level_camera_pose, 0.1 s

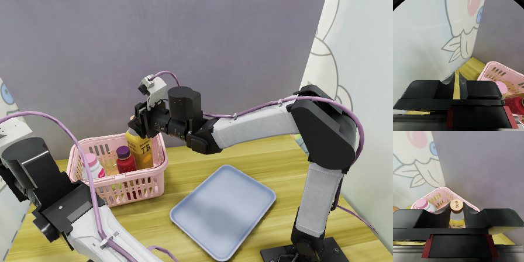R -176 384 561, -84 3 54, 54 0 84, 31. L -385 385 362, -80 11 59, 59 0 80, 10. Camera 635, 0 60 80, 100 0 0
R456596390416503554554500584031 L404596341420511559559500580010

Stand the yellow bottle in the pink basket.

R456605390416510553554500584058 L404596341420511559559500580009
